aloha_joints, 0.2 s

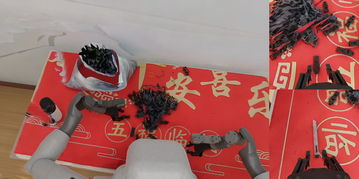R joints -13 60 -12 -107 5 5 68, 255 -206 51, -3 64 -77, 100 5 -1, 27. L joints -26 49 38 -89 -12 21 -63, 418 150 58, 10 -66 -74, -99 -15 0, 34. Camera -38 57 1239, 46 3 -89, 6 -100 0
[-0.450, 0.855, 0.665, -1.552, -0.214, 0.358, -1.106, 0.47, -0.219, 1.043, -0.210, -1.876, 0.095, 0.092, 1.186, 0.38]

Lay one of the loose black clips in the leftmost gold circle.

[-0.472, 0.830, 0.684, -1.511, -0.196, 0.327, -1.124, 0.45, -0.203, 1.028, -0.232, -1.867, 0.080, 0.089, 1.179, 0.36]
